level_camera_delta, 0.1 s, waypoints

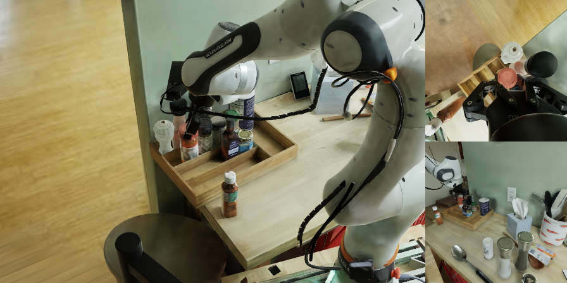R -75 852 1032, -34 94 3, 6 -1 100, 55. Camera 984, 0 66 75, 100 1 0

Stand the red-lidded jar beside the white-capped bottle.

R500488498499500499460
